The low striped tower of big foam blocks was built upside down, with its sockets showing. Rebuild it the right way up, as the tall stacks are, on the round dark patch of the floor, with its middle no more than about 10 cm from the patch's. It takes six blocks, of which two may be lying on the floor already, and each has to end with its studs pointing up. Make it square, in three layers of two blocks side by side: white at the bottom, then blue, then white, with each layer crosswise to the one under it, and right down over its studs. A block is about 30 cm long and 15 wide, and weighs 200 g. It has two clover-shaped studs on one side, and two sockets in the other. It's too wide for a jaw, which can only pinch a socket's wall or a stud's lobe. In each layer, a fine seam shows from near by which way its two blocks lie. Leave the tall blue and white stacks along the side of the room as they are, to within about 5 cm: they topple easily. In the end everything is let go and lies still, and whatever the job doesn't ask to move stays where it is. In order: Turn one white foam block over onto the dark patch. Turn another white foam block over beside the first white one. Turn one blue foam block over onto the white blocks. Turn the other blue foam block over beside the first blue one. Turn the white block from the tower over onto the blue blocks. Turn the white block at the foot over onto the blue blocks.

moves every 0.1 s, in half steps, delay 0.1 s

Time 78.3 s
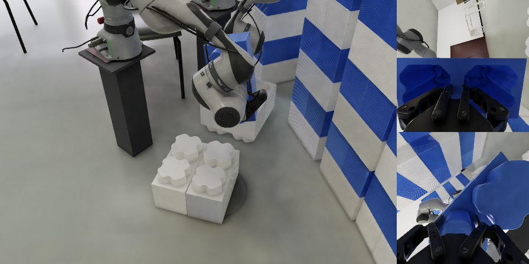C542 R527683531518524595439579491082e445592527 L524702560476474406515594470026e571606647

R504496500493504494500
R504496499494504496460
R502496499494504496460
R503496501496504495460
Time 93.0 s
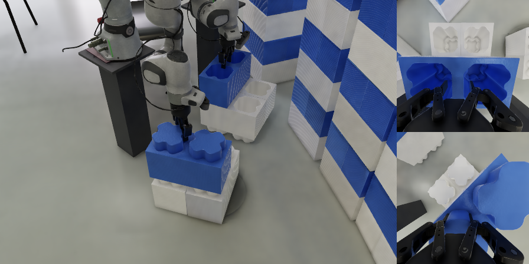C542 R474748523499600500542501409055e461578542 L524751654497600502452500412064e487583642

R502516499 L497512503
R501512497 L497512503
R499508498 L498512505
R499504498 L501510504
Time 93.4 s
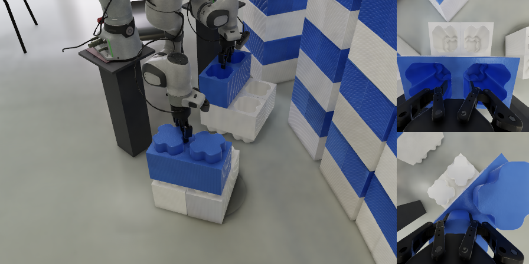C542 R474750523499600500543501410055e461580542 L523752654496600502452500412064e487584642

L505506502
L506502498
L505500496
L503498497
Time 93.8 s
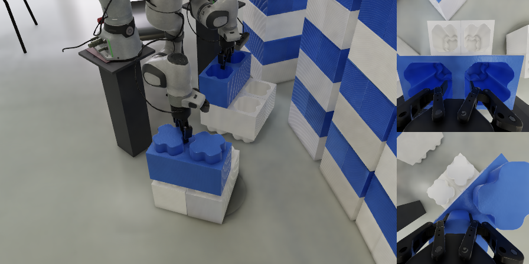C542 R474750523499600500542500409055e461580541 L523753655496600502451500413064e485585642

L501498497
hold
hold
hold
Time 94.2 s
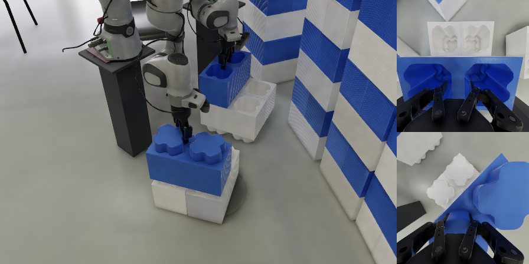C542 R474750523499600500541500409055e462581542 L524753655497600501451500413064e485585642

hold
R499514503 L500518500
R500528504 L501540502
R500542504 L503544501
R499552503 L506544504
R501544502 L505530507
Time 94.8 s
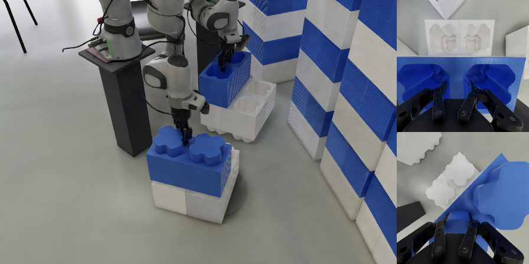C542 R474754524499600500541500409055e463584541 L524757654496600501452498412064e484588641

R500534500 L502516506
R499518498500498500528 L500506504501500497460
R501508497500498500528 L498502501501500497460
R501502497500498500527 L498502501502500499460
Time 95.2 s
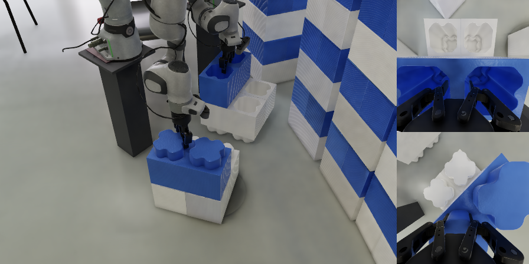C542 R474758524499600500541500409058e464588540 L524759655496600501452499412055e484591640

R501500497500498500520 L499502503502500499460
R502500499500498500511 L500502504502500499460
L500502504502500499470
L500502504502500499472
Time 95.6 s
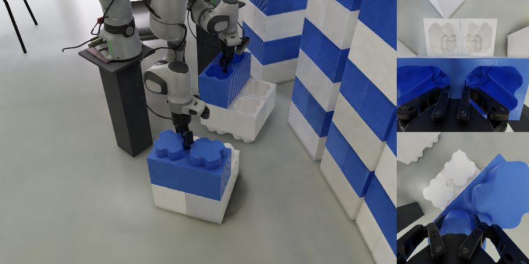C542 R474758523499600500541500409082e464588540 L524759654496600501452499412027e483591641

L500502504502500499473
L500502504502500499473
L500502504
L500502504
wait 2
R498484501 L500488504
R498468501 L499476503
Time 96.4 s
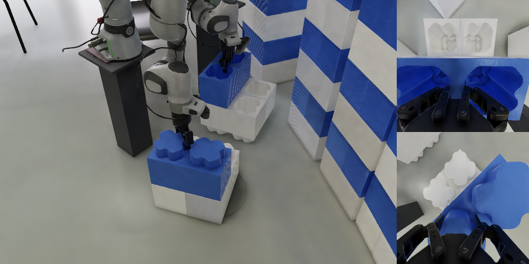C542 R474758523499600500542500409082e464588540 L524759655497600501452499412027e483591641

R498436501 L501454502
R497404503 L501432502
R494412507 L498412501
R488432509 L496402500
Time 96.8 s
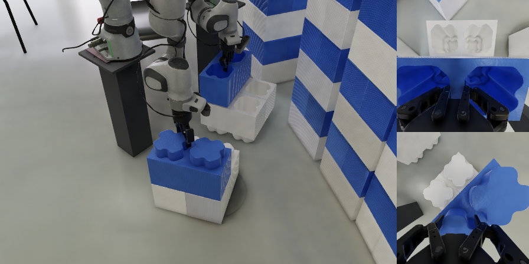C542 R475752522500600498542498409082e463584541 L525756655498600502452501413027e484588641

R487456512 L496402500
R486474512 L496420500
R486484512 L497430499
R487486510 L499438498
